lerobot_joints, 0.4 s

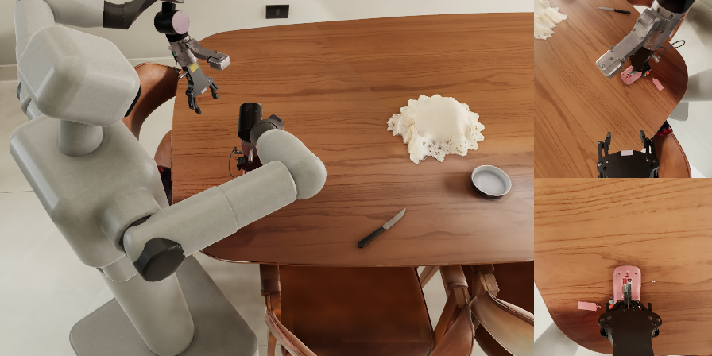R joints 89 8 -116 -81 128 48 -31, 405 41 44, 10 12 -99, 76 -65 0, 0. L joints -112 67 126 -100 -44 32 -54, 404 264 157, 8 -33 -94, -97 -25 0, 70. Camera -85 -644 1162, 37 46 -81, 78 -62 0
{"right_j1.pos": 88.8, "right_j2.pos": 8.2, "right_j3.pos": -116.0, "right_j4.pos": -80.5, "right_j5.pos": 127.8, "right_j6.pos": 48.4, "right_j7.pos": -30.9, "right_grip.pos": 0, "left_j1.pos": -112.2, "left_j2.pos": 67.3, "left_j3.pos": 126.2, "left_j4.pos": -100.5, "left_j5.pos": -43.6, "left_j6.pos": 32.2, "left_j7.pos": -53.8, "left_grip.pos": 99}

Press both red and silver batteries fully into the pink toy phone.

{"right_j1.pos": 87.6, "right_j2.pos": 8.0, "right_j3.pos": -116.5, "right_j4.pos": -79.7, "right_j5.pos": 126.5, "right_j6.pos": 47.8, "right_j7.pos": -30.2, "right_grip.pos": 0, "left_j1.pos": -112.2, "left_j2.pos": 67.3, "left_j3.pos": 126.2, "left_j4.pos": -100.5, "left_j5.pos": -43.6, "left_j6.pos": 32.2, "left_j7.pos": -53.8, "left_grip.pos": 100}
